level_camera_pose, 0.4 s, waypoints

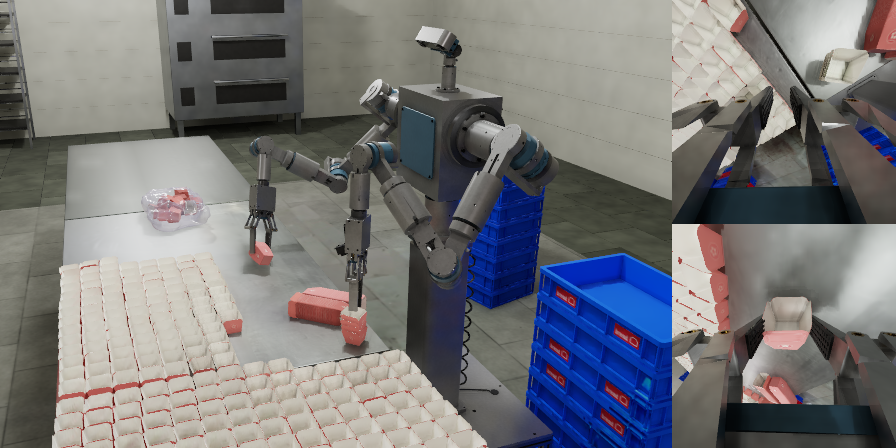R -250 842 2048, -4 90 -43, 70 33 64, 54. L 46 737 1464, -3 99 -12, 30 12 95, 23. Camera 906, 0 34 94, 100 0 0
R438710762496590457570533564054 L512684616497599488530512595023

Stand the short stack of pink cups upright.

R437710762485584448501553585048 L512684616497599488530513595024
